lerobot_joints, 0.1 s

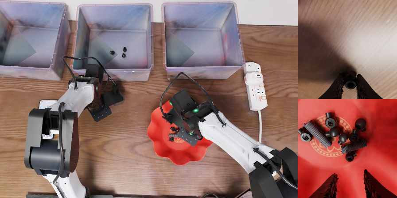R joints 34 97 59 -51 7 -24, 255 -114 65, 9 -11 -99, 83 -54 13, 31. L joints -5 113 67 -46 4 53, 329 219 17, -3 -5 -100, -84 -54 5, 14. Camera 57 45 914, 35 0 -94, 2 -100 1
{"right_j1.pos": 33.8, "right_j2.pos": 97.3, "right_j3.pos": 58.9, "right_j4.pos": -50.6, "right_j5.pos": 6.9, "right_j6.pos": -24.1, "right_grip.pos": 35, "left_j1.pos": -5.1, "left_j2.pos": 112.8, "left_j3.pos": 67.0, "left_j4.pos": -45.5, "left_j5.pos": 4.3, "left_j6.pos": 52.8, "left_grip.pos": 16}

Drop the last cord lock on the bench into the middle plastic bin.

{"right_j1.pos": 33.8, "right_j2.pos": 97.3, "right_j3.pos": 58.9, "right_j4.pos": -50.6, "right_j5.pos": 6.9, "right_j6.pos": -24.1, "right_grip.pos": 36, "left_j1.pos": -4.9, "left_j2.pos": 107.1, "left_j3.pos": 67.1, "left_j4.pos": -46.6, "left_j5.pos": 4.2, "left_j6.pos": 52.9, "left_grip.pos": 0}
